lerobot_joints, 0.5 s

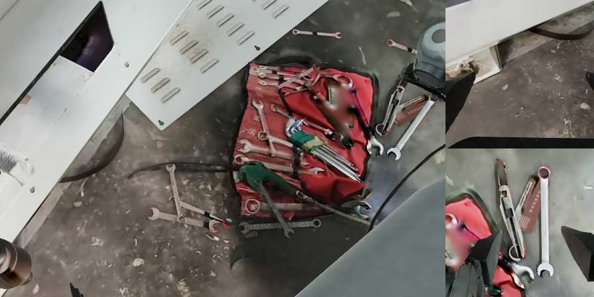R joints -71 43 39 75 109 -25 63, 332 -671 151, 11 -33 -94, -96 -28 -1, 61. L joints 91 -76 -28 -116 -11 31 2, 425 200 249, 81 -14 -57, -16 -99 2, 101. Camera 99 71 1202, 34 -27 -90, -62 -78 0
{"right_j1.pos": -71.0, "right_j2.pos": 43.2, "right_j3.pos": 38.9, "right_j4.pos": 75.0, "right_j5.pos": 108.8, "right_j6.pos": -25.2, "right_j7.pos": 62.6, "right_grip.pos": 60, "left_j1.pos": 91.4, "left_j2.pos": -76.0, "left_j3.pos": -27.8, "left_j4.pos": -116.5, "left_j5.pos": -10.9, "left_j6.pos": 30.6, "left_j7.pos": 1.5, "left_grip.pos": 100}

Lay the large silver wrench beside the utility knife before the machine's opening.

{"right_j1.pos": -69.6, "right_j2.pos": 41.0, "right_j3.pos": 36.1, "right_j4.pos": 72.0, "right_j5.pos": 111.3, "right_j6.pos": -23.5, "right_j7.pos": 62.0, "right_grip.pos": 60, "left_j1.pos": 91.4, "left_j2.pos": -76.0, "left_j3.pos": -27.8, "left_j4.pos": -116.5, "left_j5.pos": -10.9, "left_j6.pos": 30.6, "left_j7.pos": 1.5, "left_grip.pos": 100}
